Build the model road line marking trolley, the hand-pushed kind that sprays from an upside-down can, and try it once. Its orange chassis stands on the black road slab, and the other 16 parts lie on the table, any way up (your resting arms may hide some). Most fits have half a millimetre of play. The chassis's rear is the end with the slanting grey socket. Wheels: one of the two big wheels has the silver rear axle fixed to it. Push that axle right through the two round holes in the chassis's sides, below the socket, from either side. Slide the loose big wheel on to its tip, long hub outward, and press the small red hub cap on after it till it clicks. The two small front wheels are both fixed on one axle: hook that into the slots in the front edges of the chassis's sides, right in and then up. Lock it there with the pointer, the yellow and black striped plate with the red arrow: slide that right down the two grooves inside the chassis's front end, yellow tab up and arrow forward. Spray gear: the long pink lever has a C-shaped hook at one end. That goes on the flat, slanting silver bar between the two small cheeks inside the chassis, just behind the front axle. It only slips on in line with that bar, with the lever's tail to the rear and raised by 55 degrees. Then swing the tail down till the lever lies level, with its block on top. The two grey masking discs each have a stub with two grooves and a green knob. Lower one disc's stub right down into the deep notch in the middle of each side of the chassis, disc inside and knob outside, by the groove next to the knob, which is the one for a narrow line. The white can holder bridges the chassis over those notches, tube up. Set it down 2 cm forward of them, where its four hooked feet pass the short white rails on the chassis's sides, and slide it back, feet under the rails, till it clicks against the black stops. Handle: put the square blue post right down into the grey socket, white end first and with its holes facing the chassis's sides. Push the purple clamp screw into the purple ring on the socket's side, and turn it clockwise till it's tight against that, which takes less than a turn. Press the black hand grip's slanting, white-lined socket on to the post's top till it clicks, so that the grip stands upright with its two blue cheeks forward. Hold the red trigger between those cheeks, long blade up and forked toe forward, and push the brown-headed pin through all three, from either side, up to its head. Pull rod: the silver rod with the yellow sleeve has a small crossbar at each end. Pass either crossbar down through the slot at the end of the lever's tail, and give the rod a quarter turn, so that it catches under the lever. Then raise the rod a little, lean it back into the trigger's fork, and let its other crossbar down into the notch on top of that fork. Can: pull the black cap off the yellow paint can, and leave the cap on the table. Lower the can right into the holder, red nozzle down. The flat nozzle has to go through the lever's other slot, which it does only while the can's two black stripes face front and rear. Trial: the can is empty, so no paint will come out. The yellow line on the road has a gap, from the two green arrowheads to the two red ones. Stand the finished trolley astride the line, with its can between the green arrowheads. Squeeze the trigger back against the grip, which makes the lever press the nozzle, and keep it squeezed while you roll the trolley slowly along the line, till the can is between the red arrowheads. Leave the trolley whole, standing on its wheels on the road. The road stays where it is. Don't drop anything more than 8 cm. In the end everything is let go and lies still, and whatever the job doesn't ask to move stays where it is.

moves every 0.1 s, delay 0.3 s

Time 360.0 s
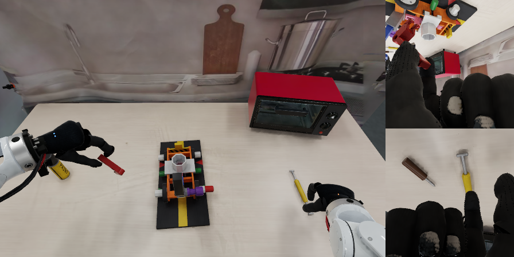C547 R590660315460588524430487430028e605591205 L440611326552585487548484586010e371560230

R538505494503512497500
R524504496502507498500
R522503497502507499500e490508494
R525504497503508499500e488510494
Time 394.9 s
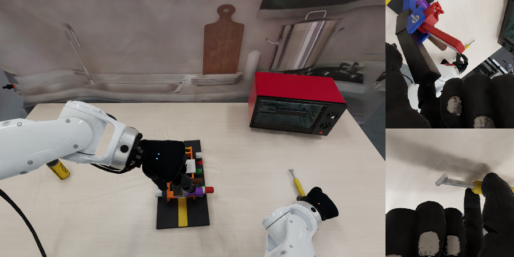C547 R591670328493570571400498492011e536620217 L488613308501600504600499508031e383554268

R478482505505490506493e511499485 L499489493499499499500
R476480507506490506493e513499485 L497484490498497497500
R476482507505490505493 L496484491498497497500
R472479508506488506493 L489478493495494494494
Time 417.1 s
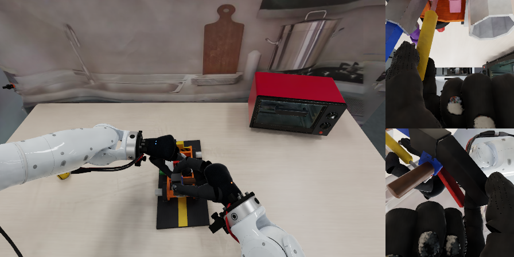C547 R487608310400498495505502400016e548616196 L487638328533581452590489543010e401568282

L500497499502501500494
L500494497505502499494
L500495496506505500494
L500497496505508502494
L501498495505509502494
L500499496505509502494
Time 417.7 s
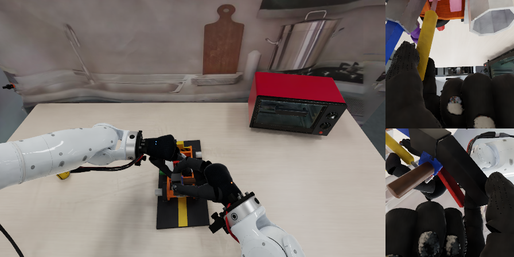C547 R487608310400498495505502400016e548616196 L487637328531584455591487540010e400567282

L500501498503505502494
L501501500
L500503500
L500503500e504496504
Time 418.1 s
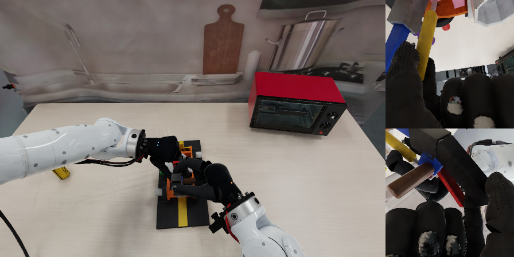C547 R487608310400498495505502400016e548616196 L487637326524587458595488528010e402565283

L500502500e503496503
hold
hold
hold
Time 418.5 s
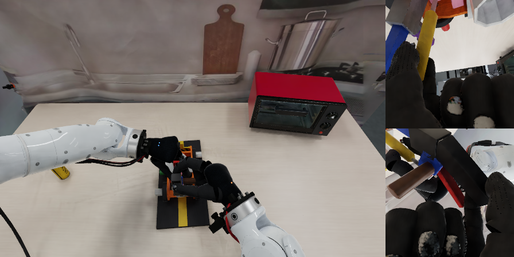C547 R487608310400498495505502400016e548616196 L488637326523588458595488527010e403565284

L500501500500500500521
L500501500500500500521
L500500499500500500511
hold
hold
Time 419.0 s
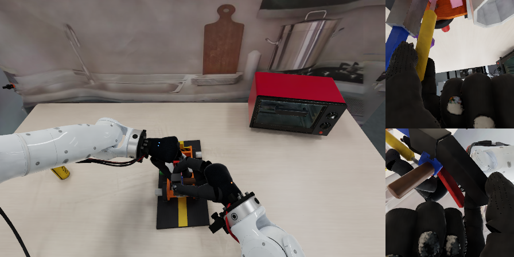C547 R487608310400498495505502400016e548616196 L487637326523588458595488527017e403564284

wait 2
L499499503
L498498506
L498498507
L499497508
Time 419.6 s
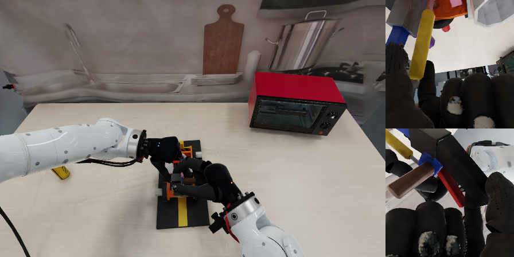C547 R487608310400498495505502400016e548616196 L487637326523588458595488527024e403564284

L499497508
L499496508
L499497506
L500498503e504495504
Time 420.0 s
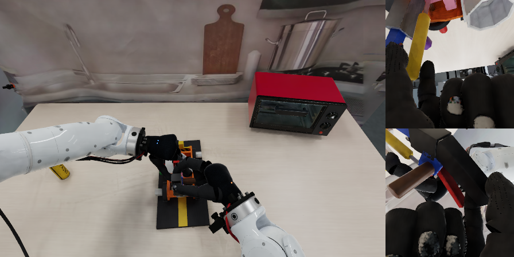C547 R487608310400498495505502400015e548616196 L486637329523588458595488528024e404564285

L501498501e504495504
hold
L502499500
L502499501
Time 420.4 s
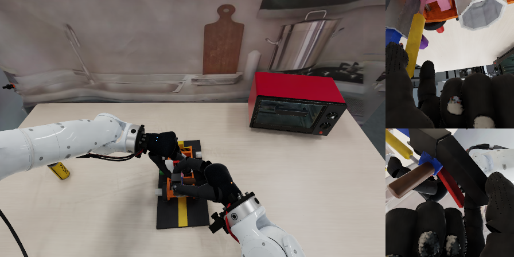C547 R487608310400498495505502400015e548616196 L486636330523588458595488528024e405563286

hold
hold
hold
hold
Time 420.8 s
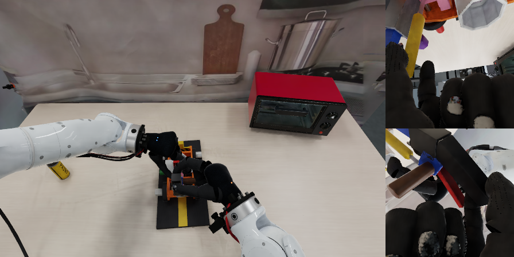C547 R487608310400498495505502400015e548616196 L486636330523588458595488527024e405563286

R500500500500500500519
R500500500500500500519
R500500500500500500511
hold
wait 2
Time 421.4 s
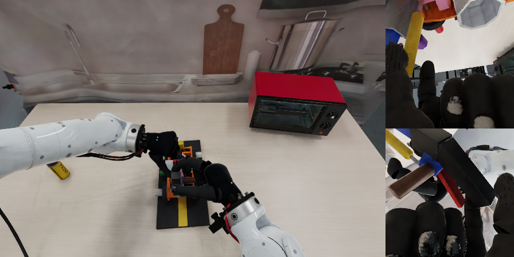C547 R487608310400498495505502400027e549616196 L486636330523588458595488527024e405563286

hold
R505499500 L491498506499497499500
R509499500 L483496513499493498500
R511500500 L471499512499487498524
R510500500 L465501507498484498524
R507500500 L473503501498488499511
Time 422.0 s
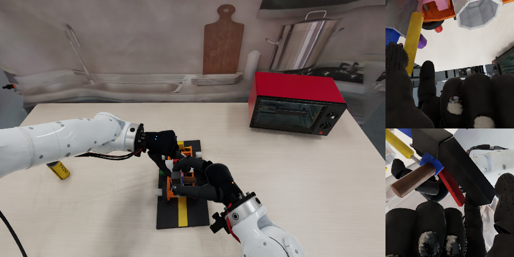C547 R489608310400498495504502400027e549616196 L483635332526587458594487531024e403563285

R503499500 L475501501498488498500
L470501501498485497500
L472503501498488499500
L475502500498489498500
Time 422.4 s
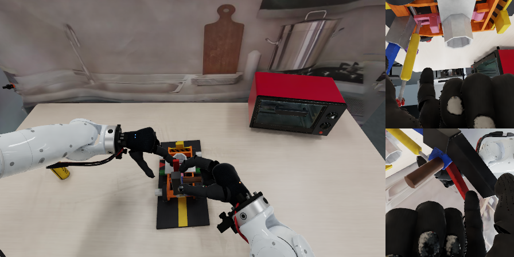C547 R492609310400498496504502400027e551616196 L472635335537585463585485550047e394562278

L470501501498485497500
L472503501498487499500
L475502500498488498500
L470501501498486497500
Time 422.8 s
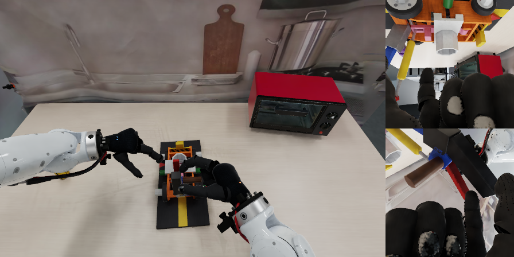C547 R492608310400498496504502400027e551616196 L461635337545584468575484564047e388561272

L472503500498488499500
L474503500498488499500
L470502501497485497500
L473503500498488498500
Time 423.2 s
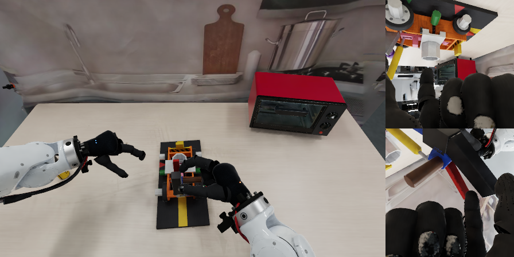C547 R492608310400498495505502400027e551616196 L449636338553581476561484578047e381560264

L474503500498489499500
L470502502498485498500
L473503500498488499500
L475503499498488498500
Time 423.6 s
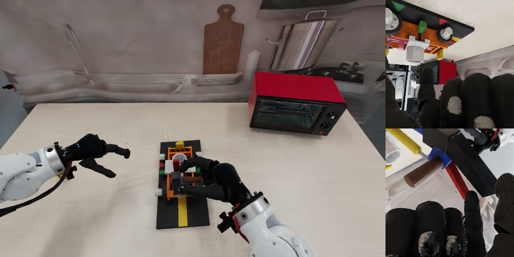C547 R492608310400498495505502400027e551616196 L438636339559579484545485588047e378559257

L469502502498485497500
L473503500498488499500
L474502500498488499500e495501485
L469502501497485497500
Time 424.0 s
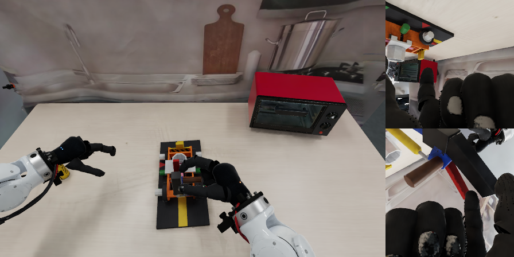C547 R492608310400498495505502400027e551616196 L426637340563577494526486595047e375559252

L473502501498488498500
L475502501498488499500
L469501503498485498500
L474502500498489498500
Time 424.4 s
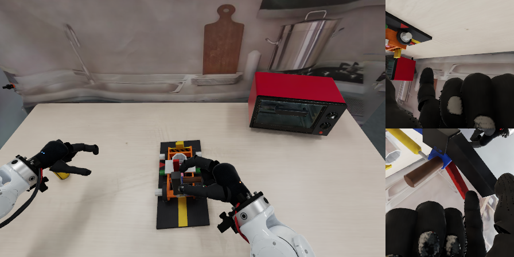C547 R492608310400498495505502400027e551616196 L413638341566575505506488599047e373558245

L474502500498488498500
L467502503498484498500
L474502501498488499500
L475502501498489499500
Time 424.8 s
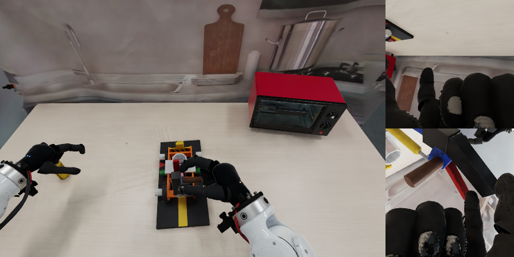C547 R492608310400498495505502400027e551616196 L404638342566573515489491599047e372557243

L468501502498485498500
L473502501498488499500
L474502501498488499500
L468502503498485498500
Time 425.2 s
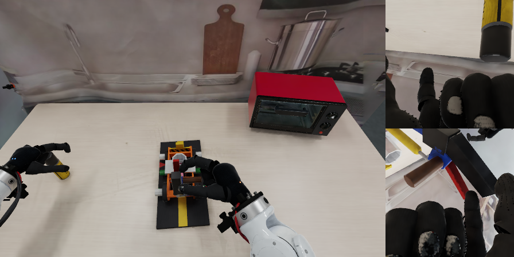C547 R492608310400498495505502400027e551616196 L392638344564572526469493595047e372557241

L473502501498489498500
L477502501499490499500
L477502502499489499500
L479502502498491499500
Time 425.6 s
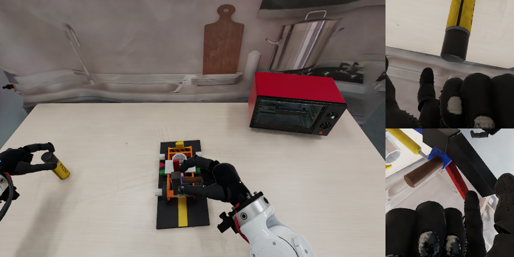C547 R492608310400498495505502400027e551616196 L379639345560571537450497587047e371556239

L484501502499493499500
L489501501500495499500
L493503502499496499500
L493504503499496500500
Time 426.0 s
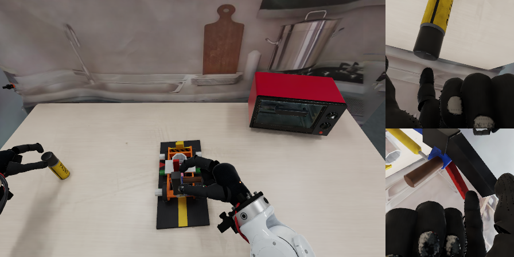C547 R492608310400498495505502400028e551616196 L371639346556571543439500579047e371556240

L495504503499496500500
L495504503499496499500
L495504503500496499500
L494504503500496500500
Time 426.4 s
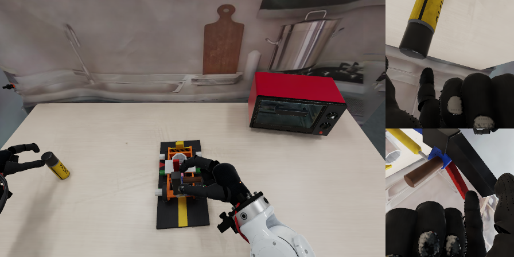C547 R492608310400498495505502400028e551616196 L368641347554571546435501576047e372557240

L496504501
L498502501
hold
hold
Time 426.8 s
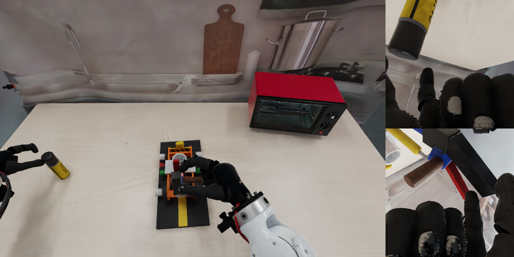C547 R492608310400498495505502400028e551616196 L366642348552570548431501572047e372558242

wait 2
L502502500499494499500
L504504501499489499500
L510505503500489500500
L510505503500489500500
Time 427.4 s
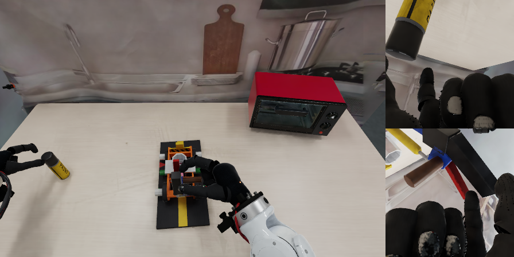C547 R492608310400498495505502400028e551616196 L365643348550571550428502569047e372559243

L509505502500488500500
L508505502500488500500
L509506503500494499500
L508505504
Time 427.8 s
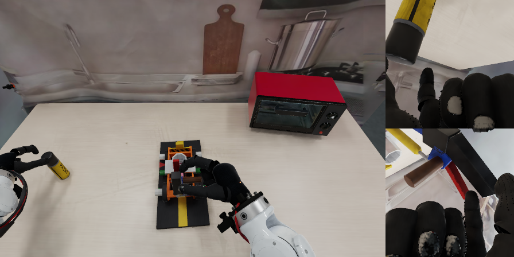C547 R492608310400498495505502400028e551616196 L367644349539571559416501554047e373560245

L503505503
L502504503
L503505503
L504505504
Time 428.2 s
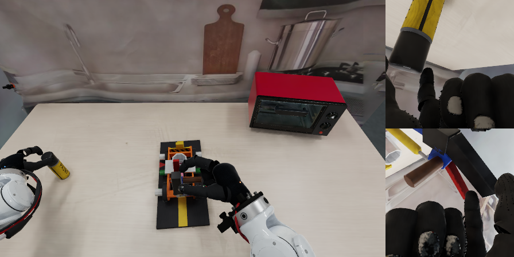C547 R492608310400498495505502400028e551616196 L370646351537570561413502550047e374562247

L502503502
L500500500500500501460
L499500500500500501460
L499500500500500500470
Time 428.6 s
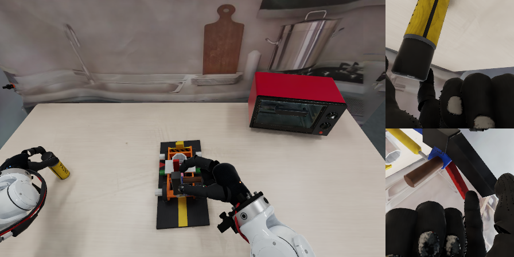C547 R492608310400498495505502400028e551616196 L371648352537570561413502550047e375564249

L500500499500500500470
L500500499500500500470
hold
hold
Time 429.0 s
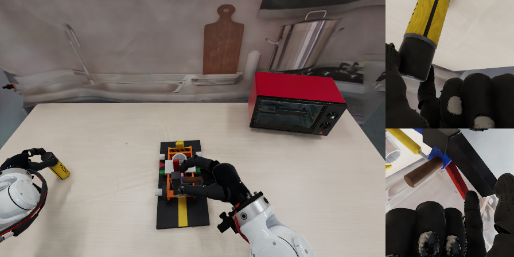C547 R492608310400498495505502400028e551616196 L371648352537570561413502550034e375564249

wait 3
L502494500
L504488500
L505482502
L506480504
L504487503
L502494503
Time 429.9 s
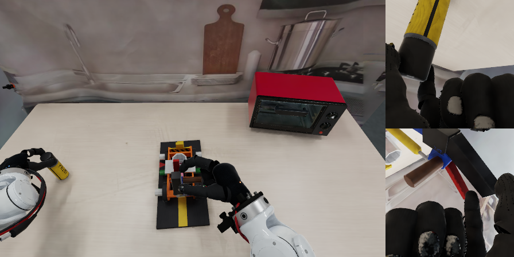C547 R492608310400498495505502400028e551616196 L372646351536571560413502550034e375563248

L500497502
L500497502
L500497502
L500497502
